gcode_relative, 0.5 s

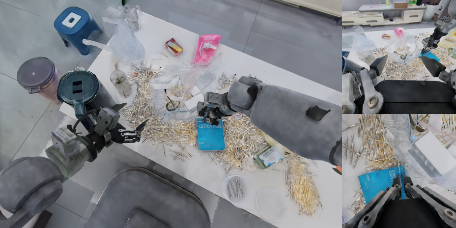R 457 -10 33, -8 20 -98, 93 37 0, 11. L 312 202 256, 82 -15 -55, -17 -99 1, 88. Camera 213 32 753, 27 14 -95, 45 -89 0

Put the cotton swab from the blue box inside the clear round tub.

T1 G91 G1 X-0.6 Y0.1 Z-0.5 A0.0 B-0.1 C-0.2 S0.0
